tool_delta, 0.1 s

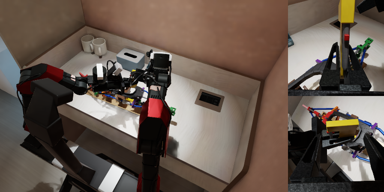R -17 575 637, -45 51 73, 86 47 21, 59. L -34 635 662, 94 14 30, 31 -3 -95, 5. Camera 854, 0 74 67, 100 0 0

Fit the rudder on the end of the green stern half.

R503504478494499510501 L498509504513501511495
